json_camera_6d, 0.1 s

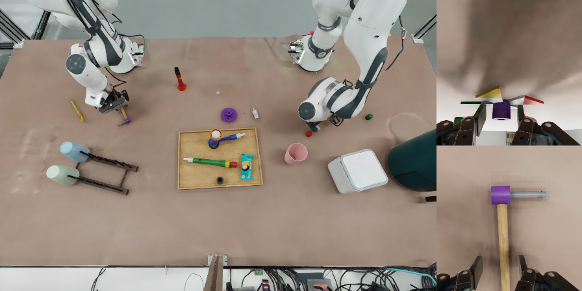R -499 -201 1053, -1 24 97, -87 48 -13, 46. L 583 -176 1026, 71 -13 69, -45 -84 31, 41. Camera 933, -2 -34 -94
{"right": {"position": [-0.499, -0.201, 1.053], "rotation": [0.498, 0.844, -0.199, -0.867, 0.482, -0.127], "gripper": 0.046}, "left": {"position": [0.583, -0.176, 1.026], "rotation": [-0.537, 0.532, 0.654, -0.451, -0.837, 0.311], "gripper": 0.041}}

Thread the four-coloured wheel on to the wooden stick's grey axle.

{"right": {"position": [-0.502, -0.197, 1.056], "rotation": [0.502, 0.842, -0.197, -0.864, 0.485, -0.134], "gripper": 0.046}, "left": {"position": [0.582, -0.177, 1.023], "rotation": [-0.540, 0.535, 0.650, -0.449, -0.836, 0.316], "gripper": 0.040}}
